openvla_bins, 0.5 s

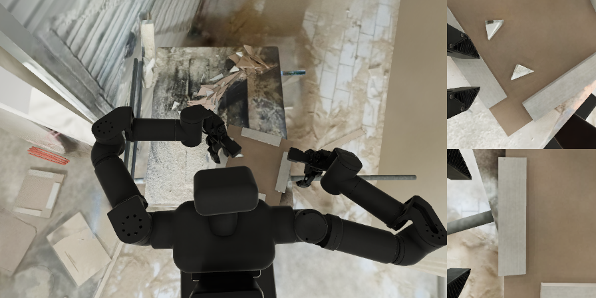R 329 91 1150, -16 25 96, 28 -92 28, 108. L -7 37 1146, 13 55 83, -75 60 -28, 41. Camera 1164, -1 -30 -95

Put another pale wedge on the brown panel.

128 128 128 128 128 128 255 80 101 139 128 155 183 116
